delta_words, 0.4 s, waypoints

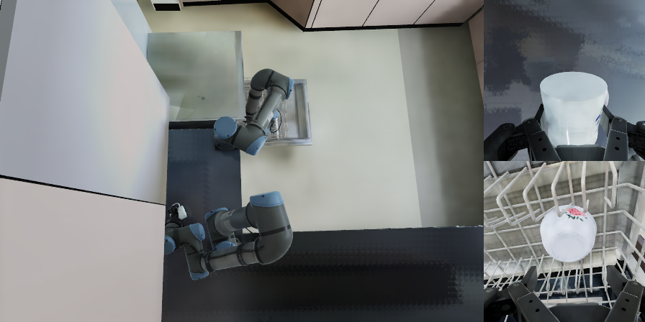R 82 2134 727, -44 89 7, -13 1 -99, 88. L -324 1496 21, -3 90 44, -34 -42 84, 67. Camera 2418, 0 98 20, 100 0 0

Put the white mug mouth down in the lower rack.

R right 1 up 1 away 1 tipaway 0 L left 58 up 38 away 58 tipnear 3 cw 22 tipleft 15 close 40
